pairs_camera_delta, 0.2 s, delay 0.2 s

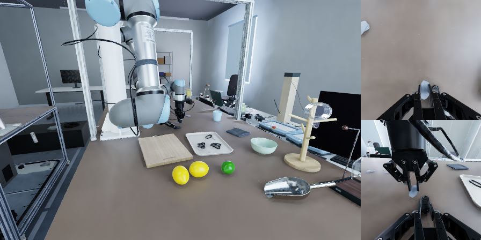R -44 52 1303, 72 42 55, 48 27 -84, 29. L -5 9 1356, 0 95 30, 47 27 -84, 25. Camera 464, 0 -95 -31

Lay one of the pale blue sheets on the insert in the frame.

R: position x=-2 y=+2 z=+0 rotation rx=-0.3 ry=-0.2 rz=+0.1 grip=-29 | L: position x=-6 y=+2 z=-12 rotation rx=+0.0 ry=+0.2 rz=+0.1 grip=-25
